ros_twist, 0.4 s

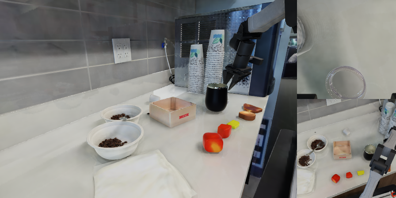R 358 -296 86, 23 -12 -96, -94 22 -26, 26. Camera 103 481 280, 66 -68 -31, -72 -69 -4

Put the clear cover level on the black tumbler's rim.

twist: {linear: {x: -0.010, y: 0.008, z: -0.071}, angular: {x: 0.11, y: 0.14, z: -0.04}}
gripper: {position: 0.026}
